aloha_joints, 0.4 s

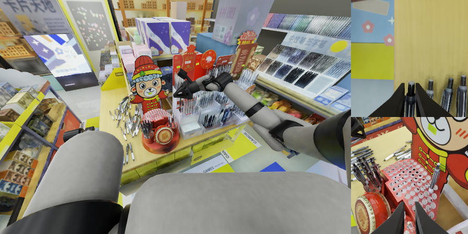R joints -34 25 -28 -102 16 36 -58, 579 46 332, 12 84 -53, 99 -15 -1, 10. L joints 9 38 26 -94 38 69 3, 416 517 55, 30 19 -93, 40 -91 -6, 10. Torso joints 709. Base. Camera 64 63 676, 71 -3 -71, -2 -100 2
[0.152, 0.663, 0.451, -1.637, 0.669, 1.204, 0.054, 0.12, -0.587, 0.441, -0.494, -1.778, 0.273, 0.628, -1.009, 0.11, 0.709, 0.000, 0.000, 0.000]

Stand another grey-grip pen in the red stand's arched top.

[0.316, 0.536, 0.576, -2.028, 0.629, 1.174, 0.053, 0.00, -0.587, 0.441, -0.494, -1.778, 0.273, 0.628, -1.009, 0.12, 0.709, 0.000, 0.000, 0.000]
